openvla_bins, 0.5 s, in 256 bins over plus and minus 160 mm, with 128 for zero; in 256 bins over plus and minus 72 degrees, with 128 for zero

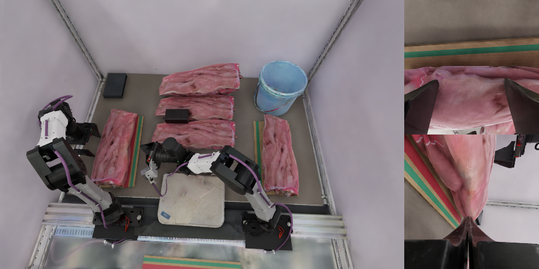R -257 58 949, -96 -1 28, -21 -62 -76, 0. L -477 48 966, -6 48 88, 5 -87 48, 90. Camera 968, 0 -47 -88

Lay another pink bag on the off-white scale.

120 132 145 131 127 124 0 128 128 128 128 128 128 254
